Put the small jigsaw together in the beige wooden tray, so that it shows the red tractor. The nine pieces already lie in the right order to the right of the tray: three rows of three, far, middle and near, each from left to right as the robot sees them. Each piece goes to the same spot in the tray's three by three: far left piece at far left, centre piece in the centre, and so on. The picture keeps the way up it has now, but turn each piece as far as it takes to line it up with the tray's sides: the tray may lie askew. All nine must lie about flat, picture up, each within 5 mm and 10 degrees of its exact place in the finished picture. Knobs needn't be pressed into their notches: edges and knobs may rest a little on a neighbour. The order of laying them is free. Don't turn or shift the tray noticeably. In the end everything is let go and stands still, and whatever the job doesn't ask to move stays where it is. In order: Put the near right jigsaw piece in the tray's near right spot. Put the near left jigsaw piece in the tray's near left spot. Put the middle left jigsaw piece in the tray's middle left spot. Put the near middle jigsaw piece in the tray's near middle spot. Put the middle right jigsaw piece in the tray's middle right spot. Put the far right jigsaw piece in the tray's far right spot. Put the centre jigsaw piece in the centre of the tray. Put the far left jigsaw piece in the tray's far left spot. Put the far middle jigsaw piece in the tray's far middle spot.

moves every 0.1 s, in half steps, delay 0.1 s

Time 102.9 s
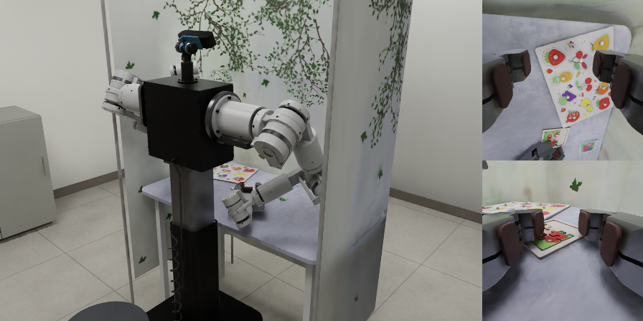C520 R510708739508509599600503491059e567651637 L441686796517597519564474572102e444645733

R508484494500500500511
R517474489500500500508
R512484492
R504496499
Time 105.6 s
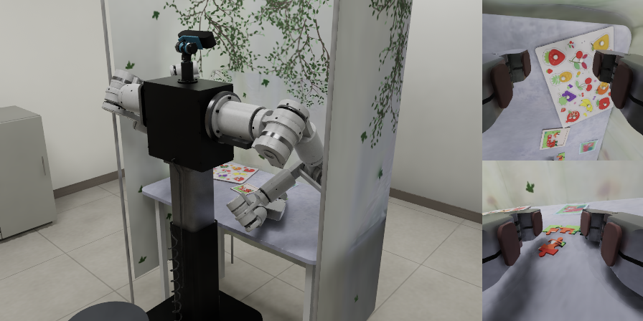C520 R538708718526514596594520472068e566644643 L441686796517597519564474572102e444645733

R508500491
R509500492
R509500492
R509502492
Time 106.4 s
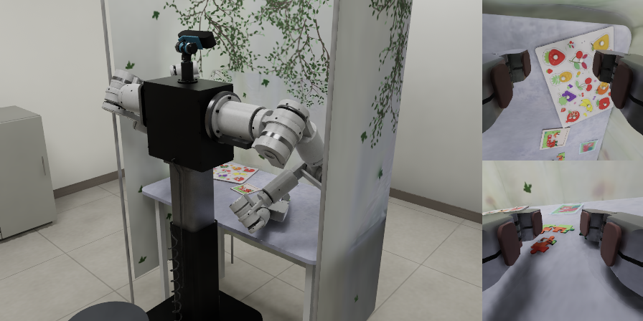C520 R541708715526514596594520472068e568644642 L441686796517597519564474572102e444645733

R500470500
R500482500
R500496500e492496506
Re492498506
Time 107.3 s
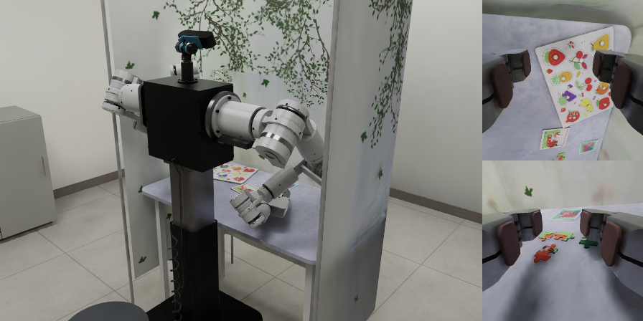C520 R541704715525514596594520472068e568641644 L441686796517597519564474572102e444645733

R519510494507474486500e502474512
R533512493506466482500e506464516
R545510494502466480500e507462515
R546506495500470482500e509464514
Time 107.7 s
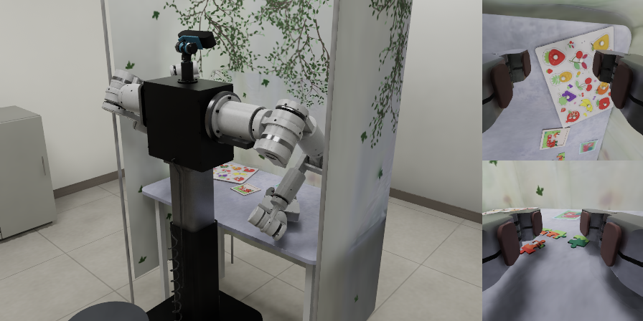C520 R546706713508509599599512491068e568636646 L441686796517597519564474572102e444645733

R533504496498480488500e505478506
R514500498499492496500e501490504
R504500499
hold
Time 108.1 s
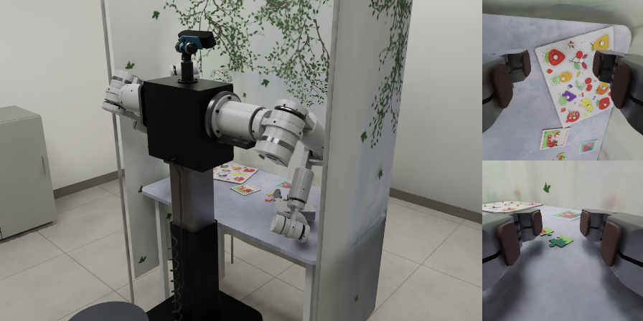C520 R552707713497509600600505502068e570632648 L441686796517597519564474572102e444645733

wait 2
R500506500500498497500e503504497
R500516500e509512489
R503518500500500497500e511512488
R503510500e505508493
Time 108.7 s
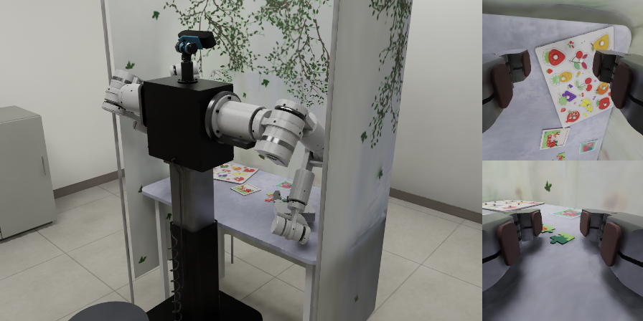C520 R551709713497509600600504503068e570633647 L441686796517597519564474572102e444645733

hold
hold
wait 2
R500504500e500504497
R499512498e502510493
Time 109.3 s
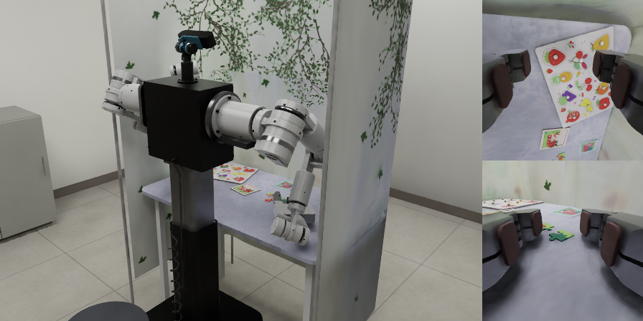C520 R552709713497509600600503503068e571634646 L441686796517597519564474572102e444645733

R500514497e504512492
R502506499e502506496
hold
hold
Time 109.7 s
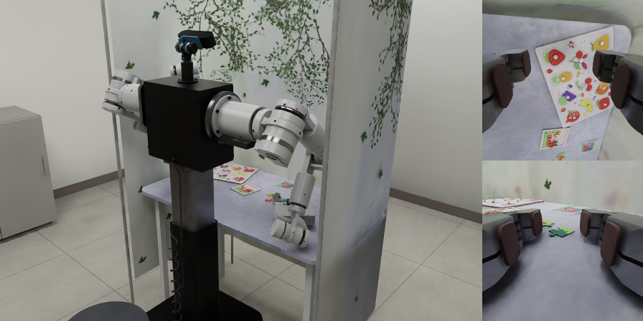C520 R551711713497509600600503503068e571635645 L441686796517597519564474572102e444645733

hold
hold
R500502500500500500496
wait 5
R499500498500500500494
R499500498500500500494
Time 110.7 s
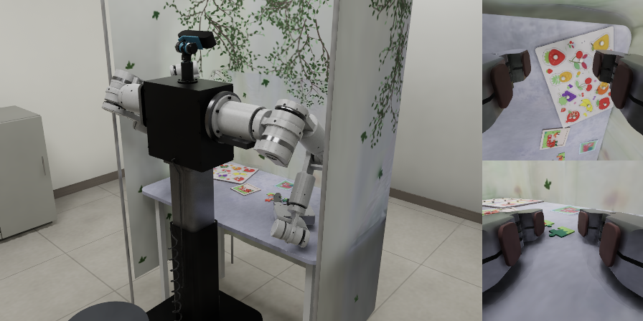C520 R551711713497509600600503503061e571635645 L441686796517597519564474572102e444645733

hold
hold
hold
hold
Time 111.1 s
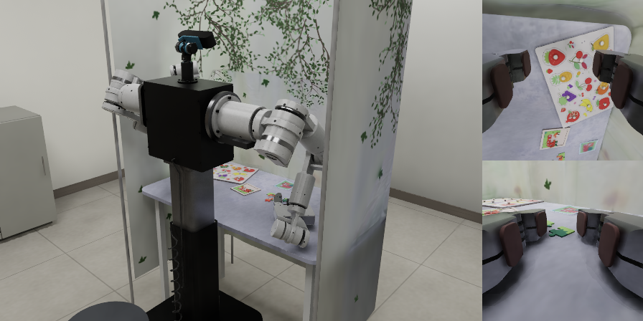C520 R551711713497508600600503503055e571635645 L441686796517597519564474572102e444645733

hold
R500500500500500500495
R500502500499500498495
hold
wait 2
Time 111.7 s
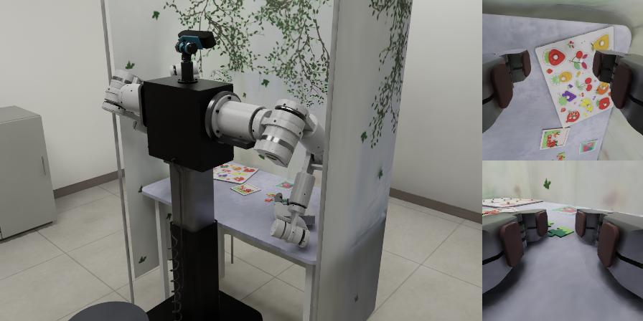C520 R552711713497509600600503503051e571635645 L441686796517597519564474572102e444645733

R500500500500500500492
R501500502500500500492
R501500502500500500505
hold
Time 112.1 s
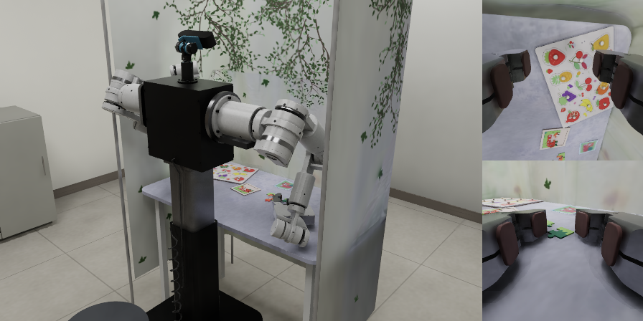C520 R551711713497509600600503503042e571635645 L441686796517597519564474572102e444645733

hold
hold
hold
hold
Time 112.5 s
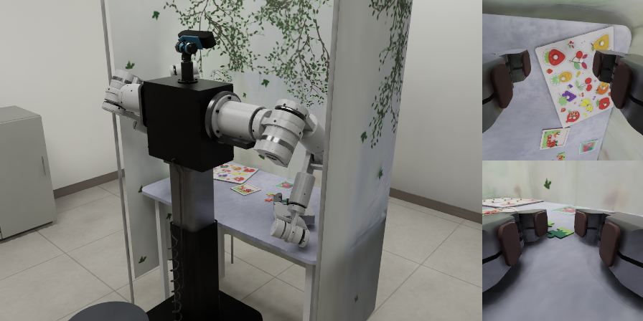C520 R551711713497509600600504503044e571634646 L441686796517597519564474572102e444645733

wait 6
R497480503e505486506
R489438509e516454518
R488430510e518446519
R496460508e511472509
R501492502
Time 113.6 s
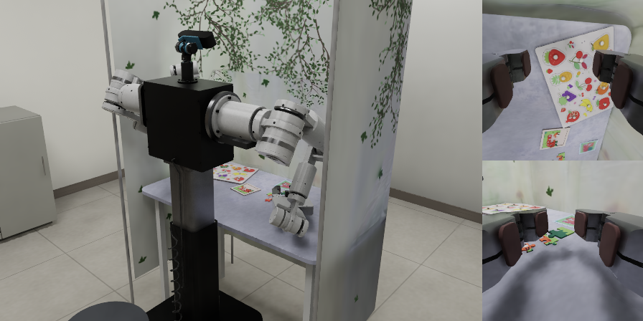C520 R549702714497509599600503503044e574627648 L441686796517597519564474572102e444645733

hold
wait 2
R490502506e497506500
R461512522501502502500e493514498
R428522542503504503500e488528495
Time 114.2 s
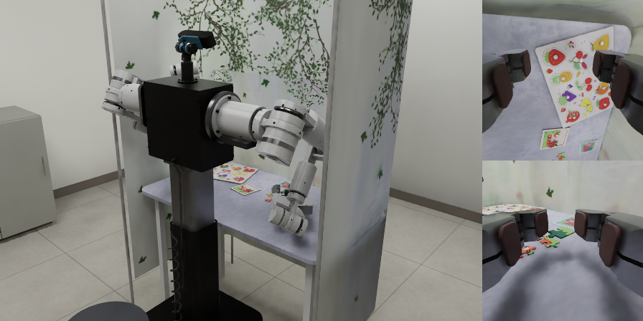C520 R549701715497509600600503503044e574627648 L441686796517597519564474572102e444645733

R406522559501506504500e484538493
R398518571501508504500e482542491
R403512577501508504500e481546487
R418506580500510503500e483544486
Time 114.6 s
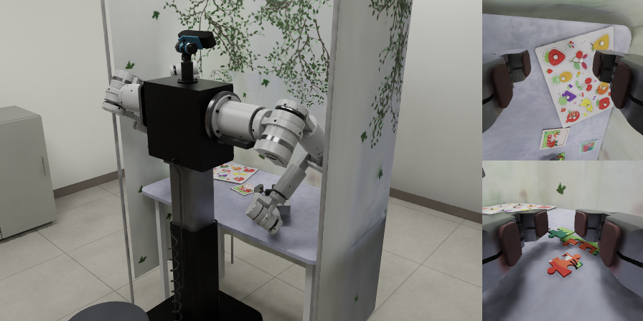C520 R528706729501509600600504498044e571635646 L441686796517597519564474572102e444645733

R443502572498510501500e484540485
R463500555498508501500e487532488
R483498533500506500500e491520492
R495500512e495510497
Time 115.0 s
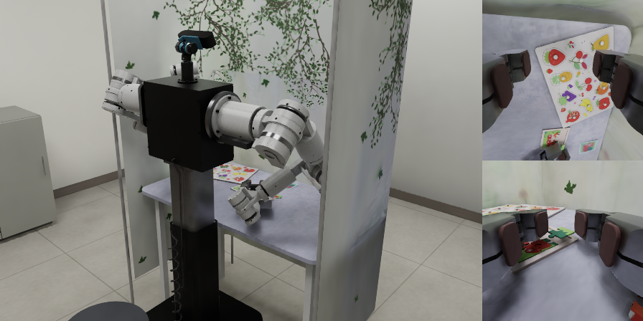C520 R517707742507509599600505492044e568642644 L441686796517597519564474572102e444645733

hold
hold
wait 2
R500502500e502506496
R501510502500502497500e506516485
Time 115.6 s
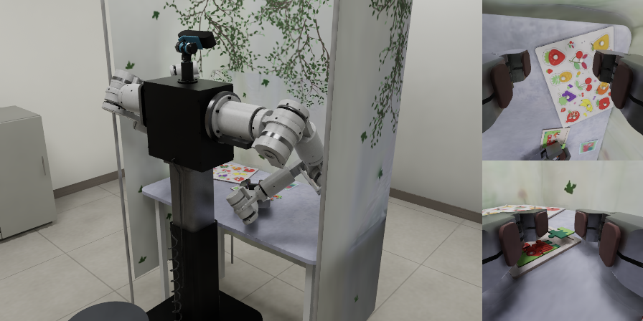C520 R516707743508509599600505492044e567643643 L441686796517597519564474572102e444645733

R501512502e506520482
R502508499e507510489
hold
hold
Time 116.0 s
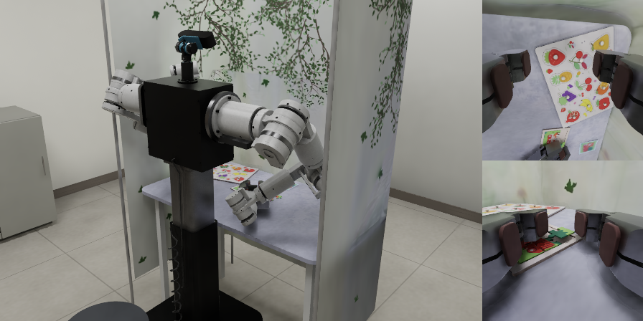C520 R516708743509509599600504491044e568646641 L441686796517597519564474572102e444645733

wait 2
R502502499e505502496
R503502500499502498500e505510490
Re505512488
Re502508493
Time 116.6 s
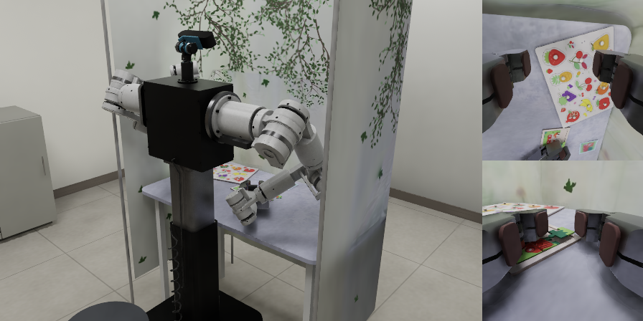C520 R516708744510509599599503490044e568647640 L441686796517597519564474572102e444645733

hold
hold
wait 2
R500500500500500500516
R500500500500500500516
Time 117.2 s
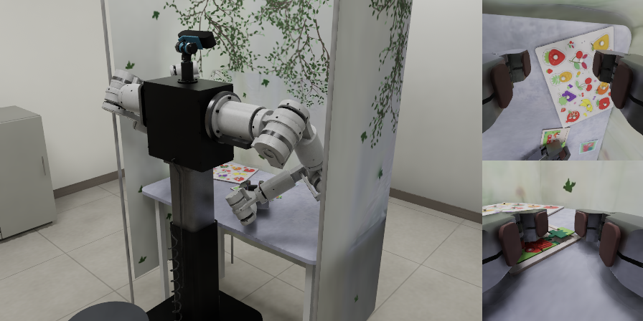C520 R516708744510509599599503490050e569647639 L441686796517597519564474572102e444645733

R500496500
R500494500
R505486490500500500510
R510480481500500500509
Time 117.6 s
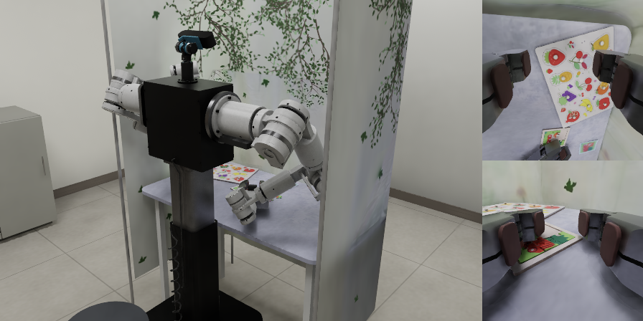C520 R516707743510510599599503490063e569647639 L441686796517597519564474572102e444645733

R507488489
R503498497
hold
hold
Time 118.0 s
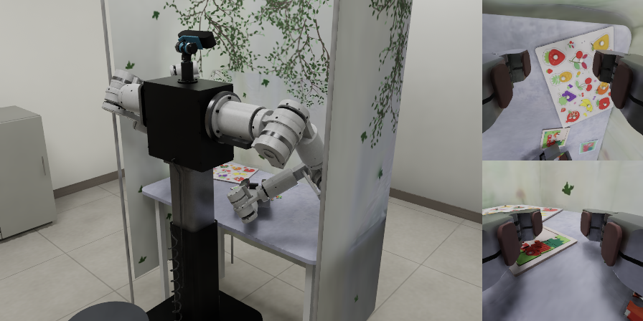C520 R517705741510510599599504490068e571646639 L441686796517597519564474572102e444645733

hold
R497500497e497500503
R493500485503494500500e496492508
R490500469504488502500e499482514
R491502455504484502500e500474518
R497504444504480502500e498468523
